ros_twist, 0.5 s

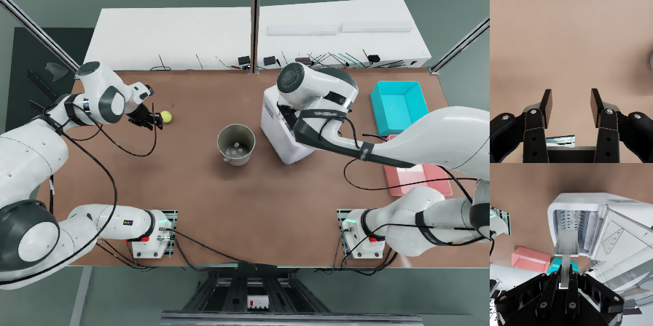R 402 -232 415, 29 -49 -82, 89 45 4, 19. L 413 457 273, 0 -12 -99, -1 -99 12, 45. Camera -31 43 1066, 32 1 -95, 0 -100 -1

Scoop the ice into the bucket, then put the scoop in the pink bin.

right_twist: {linear: {x: 0.052, y: -0.080, z: -0.063}, angular: {x: -0.09, y: -0.05, z: 0.03}}
right_gripper: {position: 0.000}
left_twist: {linear: {x: 0.000, y: 0.000, z: 0.000}, angular: {x: 0.00, y: 0.00, z: 0.00}}
left_gripper: {position: 0.044}
